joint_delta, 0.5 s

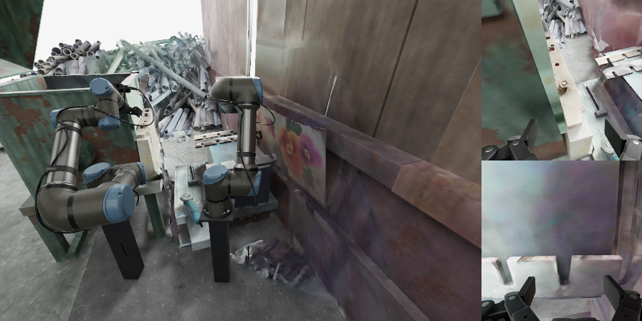R joints -91 -116 -90 -80 83 -13, 556 -459 95, -26 -13 -96, 24 -97 7, 88. L joints -69 -18 -134 -66 83 13, 259 198 406, 80 15 -59, 11 -99 -10, 87. Camera -829 -426 742, 88 3 -48, 4 -100 0

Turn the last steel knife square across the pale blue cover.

R480538327809543465500
